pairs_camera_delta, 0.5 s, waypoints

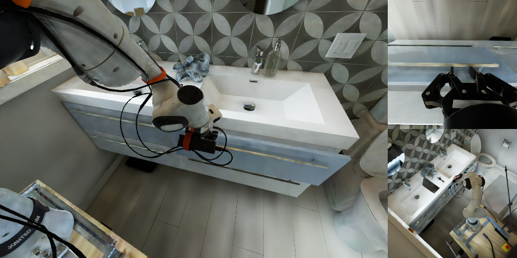R 44 50 734, 16 42 89, -96 -16 25, 53. Camera 451, -5 -70 -71

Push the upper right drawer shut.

position x=+4 y=-2 z=+21 rotation rx=-0.5 ry=-0.9 rz=+0.9 grip=-1
